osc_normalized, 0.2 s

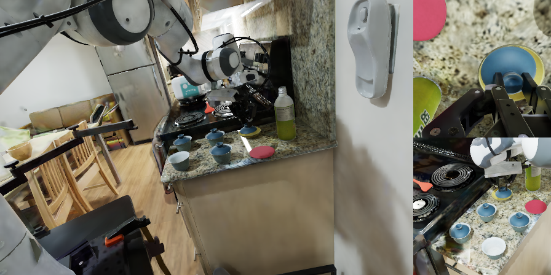R 713 306 63, 10 -1 -100, -16 99 -2, 27. Camera 229 -386 393, 36 85 -38, 85 -47 -23

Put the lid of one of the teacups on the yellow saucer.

[-0.001, 0.002, 0.003, 0.000, 0.000, 0.000, 0.99]
